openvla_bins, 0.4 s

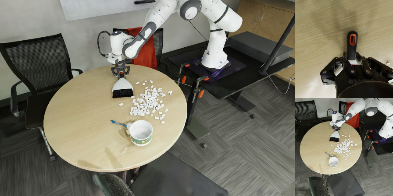R -197 -157 1247, -1 72 69, 99 -10 12, 46. Camera 776, 1 -72 -69

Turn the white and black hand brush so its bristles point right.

129 126 126 128 129 129 1
